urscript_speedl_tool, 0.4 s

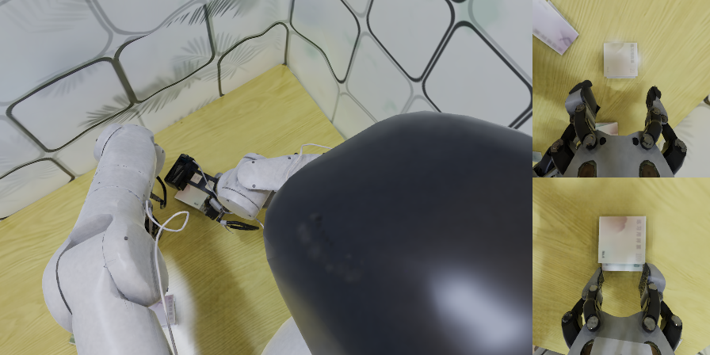R -115 1023 327, -37 91 20, 48 0 88, 65. L -278 986 236, -20 91 -35, -88 -1 47, 86. Camera 1049, 0 94 35, 100 0 0

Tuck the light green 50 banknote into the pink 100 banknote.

speedl(in_tool([-0.002, 0.001, 0.002, -0.01, -0.01, 0.00]), a=5) # right
rq_move(121) # right
speedl(in_tool([0.000, 0.000, 0.000, 0.00, 0.00, 0.00]), a=5) # left
rq_move(74) # left
